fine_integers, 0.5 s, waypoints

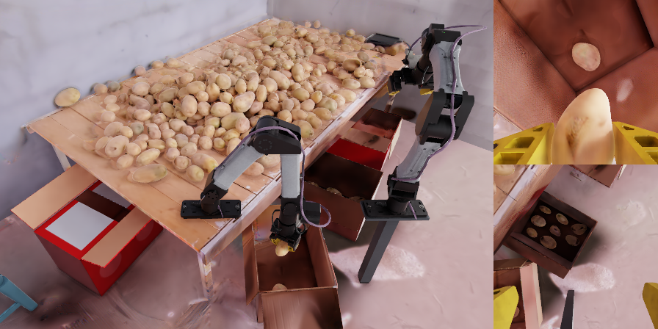R 269 -360 750, 44 -2 -90, -1 -100 2, 94. L -41 57 311, -5 1 -100, -50 -87 1, 40. Camera -747 198 1325, 75 -1 -66, -1 -100 0
26896,-35982,75007,30398,-63,7117,9440,-4142,5720,31085,-30333,8067,794,3995

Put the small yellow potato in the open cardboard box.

26890,-35980,75004,30401,-63,7114,9440,-4292,4078,23311,-30198,8455,62,0
